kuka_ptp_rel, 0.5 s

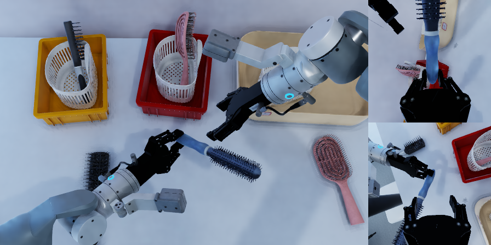R joints 125 38 -128 -88 86 37 49, 447 -79 234, -2 53 -85, 93 -30 -21, 71. L joints -63 52 102 -116 -4 17 22, 444 -1 139, 71 -67 -21, -44 -20 -88, 23. Camera 148 -2 852, 43 -1 -90, 1 -100 2

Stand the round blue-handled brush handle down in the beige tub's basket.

R: PTP_REL {A1 -8.57, A2 6.81, A3 2.04, A4 9.77, A5 1.57, A6 -16.69, A7 14.36}
R: GRIP(72.4)
L: PTP_REL {A1 -3.15, A2 2.89, A3 -3.41, A4 7.47, A5 -15.99, A6 -22.56, A7 -15.99}
L: GRIP(0.0)
